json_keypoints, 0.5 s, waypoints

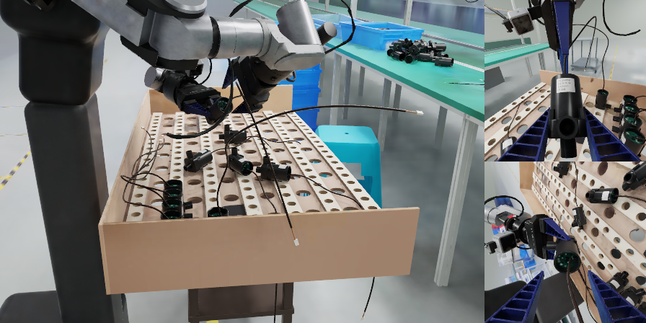R 343 -45 281, -38 72 -58, 31 -49 -81, 64. L 312 13 234, 47 -88 -5, -88 -47 -4, 46. Camera 240 -1157 558, 11 92 -37, 99 -12 0
{"right": {"points": [388.1, -131.8, 350.9, 329.8, -24.4, 315.6, 356.0, -65.9, 247.0]}, "left": {"points": [255.8, 118.5, 240.4, 282.8, -2.7, 232.4, 340.9, 27.9, 235.3]}}

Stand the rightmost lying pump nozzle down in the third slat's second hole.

{"right": {"points": [386.1, -128.1, 347.8, 328.4, -22.1, 310.5, 352.7, -60.9, 246.2]}, "left": {"points": [256.8, 117.5, 241.5, 304.2, 7.0, 235.2, 321.9, 16.3, 236.1]}}
